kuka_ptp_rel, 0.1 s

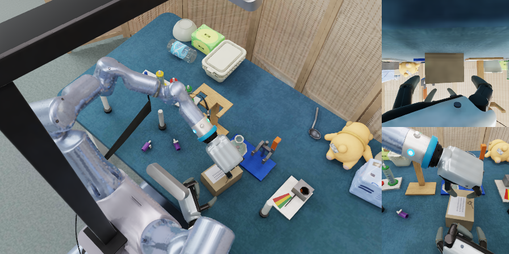R joints 17 -114 -6 -67 -124 66 -101, 237 -44 54, 94 -1 -35, 1 100 1, 92, tips 5 47 132, 6 155 140, -7 87 84, -25 86 81, -44 91 80. L joints -59 -100 -47 -65 35 -39 112, 324 -55 97, 8 -2 -100, -18 -98 0, 28, tips -1 68 136, 1 120 143, 11 83 87, 29 84 82, 48 90 80. Camera -112 -302 1196, 38 34 -86, 67 -74 0

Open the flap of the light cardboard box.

R: PTP_REL {A1 0.13, A2 0.06, A3 0.07, A4 0.03, A5 0.04, A6 -0.07, A7 0.06}
R: GRIP(97.9)
L: PTP_REL {A1 -0.06, A2 -0.11, A3 0.05, A4 0.10, A5 -0.01, A6 -0.06, A7 0.00}
L: GRIP(35.9)
